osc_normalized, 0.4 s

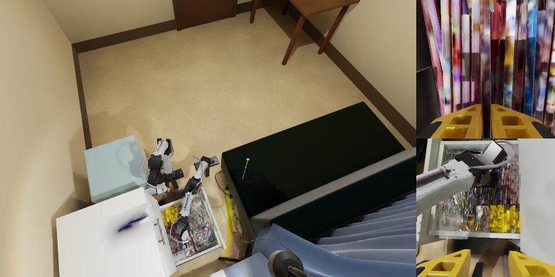R 199 -209 525, 57 1 -82, 1 -100 -1, 30. L 441 -204 110, 27 -16 -95, -7 -99 15, 5. Camera 609 -64 1914, -43 17 -89, 36 93 0

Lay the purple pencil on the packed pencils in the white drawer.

[0.000, 0.000, 0.000, 0.000, 0.000, 0.000, 0.35, -0.001, -0.005, -0.004, -0.004, -0.003, -0.007, 0.56]
